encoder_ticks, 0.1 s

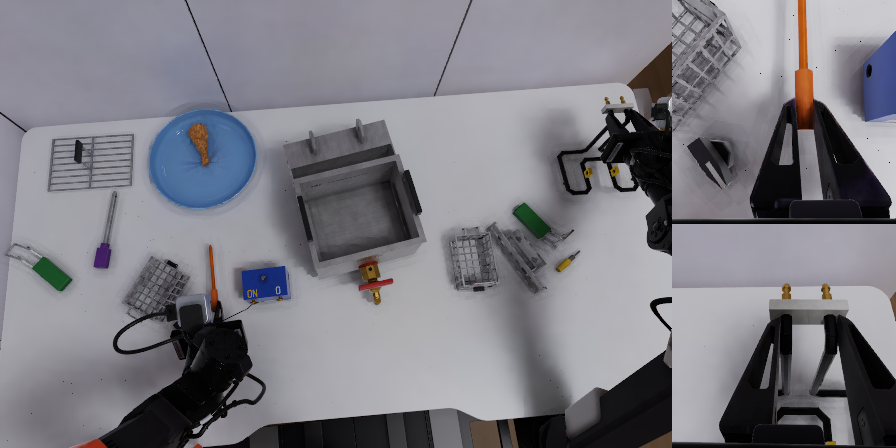R joints -24 114 -65 -27 21 -7, 500 -484 134, 92 -3 -40, -4 -100 0, 33. L joints -45 88 -22 -18 35 -33, 266 211 47, 74 5 -67, 6 -100 0, 10. Camera 168 20 837, 27 -3 -96, -10 -100 0
1772,3345,1312,1742,2282,1966,33,1538,3049,1799,1843,2449,1673,10

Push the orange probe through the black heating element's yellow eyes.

1771,3343,1311,1740,2282,1964,0,1538,3047,1797,1843,2449,1675,0
